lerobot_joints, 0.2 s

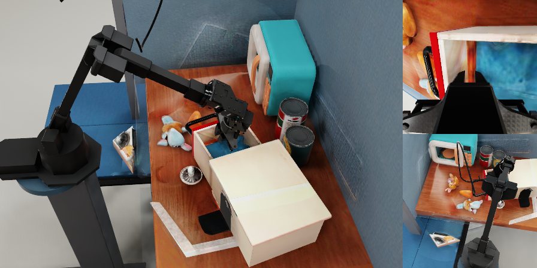R joints -7 30 -1 25 74 -35, 363 16 79, -12 42 -90, 28 -85 -43, 9. Camera 267 -642 810, 5 67 -74, 100 -7 0
{"j1.pos": -7.2, "j2.pos": 29.9, "j3.pos": -1.2, "j4.pos": 24.5, "j5.pos": 73.8, "j6.pos": -35.0, "grip.pos": 16}

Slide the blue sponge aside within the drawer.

{"j1.pos": -7.5, "j2.pos": 31.4, "j3.pos": -0.9, "j4.pos": 25.5, "j5.pos": 73.6, "j6.pos": -36.5, "grip.pos": 16}
